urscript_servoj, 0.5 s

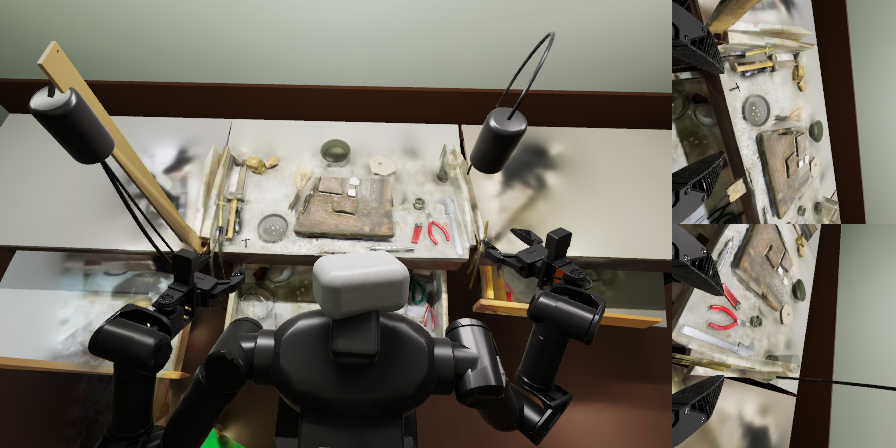R joints 11 -27 -51 -141 -16 71 64, 400 -401 199, 80 40 -44, 42 -90 -5, 92. L joints 43 30 96 -160 105 79 -1, 273 338 227, 80 -22 -56, -27 -96 -1, 92. Camera -132 16 1151, 50 3 -87, 5 -100 -1
servoj([0.1898, -0.4791, -0.8928, -2.4660, -0.2868, 1.2438, 1.1214]) # right
rq_move(0) # right
servoj([0.7465, 0.5273, 1.6798, -2.7975, 1.8246, 1.3748, -0.0151]) # left
rq_move(0) # left

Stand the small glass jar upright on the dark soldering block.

servoj([-0.0223, -0.5096, -0.5737, -2.2945, -0.5708, 1.2072, 0.6487]) # right
